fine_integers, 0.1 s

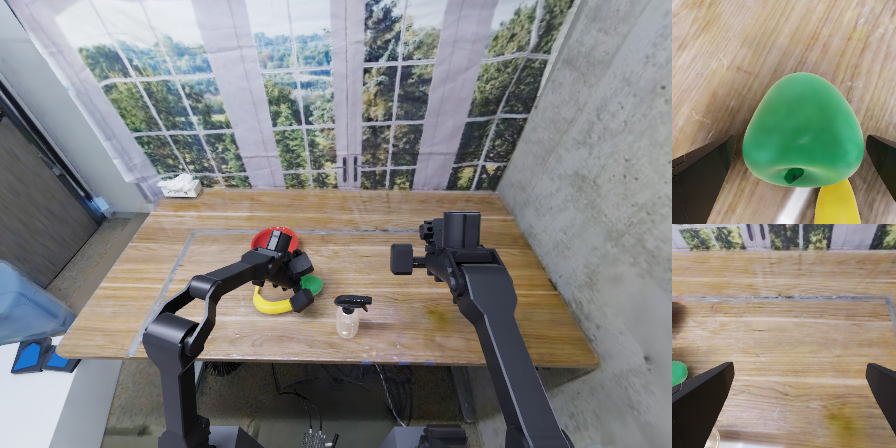R 350 -247 290, 77 1 -64, 2 -100 0, 86. L 419 51 43, 27 -46 -84, -89 -45 -4, 86. Camera -64 -42 797, 71 0 -71, 0 -100 0
34972,-24686,28990,-28354,-207,-13297,8600,41923,5114,4255,23682,-14793,7227,8600

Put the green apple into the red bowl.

34972,-24685,28992,-28353,-206,-13298,8600,42185,4706,3639,23666,-14785,7279,8474
